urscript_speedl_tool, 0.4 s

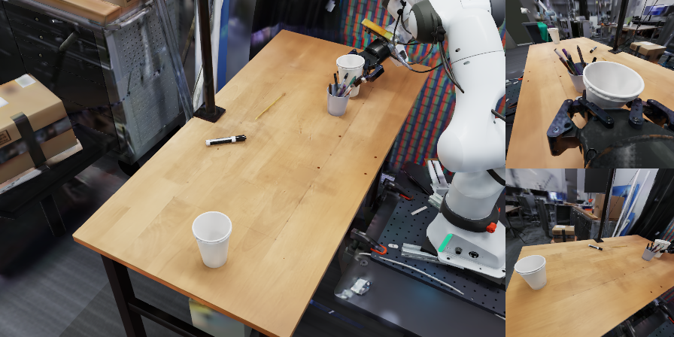R 305 927 1412, -76 43 -49, -53 3 85, 75. Camera 989, 0 69 73, 100 0 0

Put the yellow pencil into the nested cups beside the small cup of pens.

speedl(in_tool([-0.046, -0.029, 0.008, 0.01, 0.00, 0.00]), a=5)
rq_move(1)
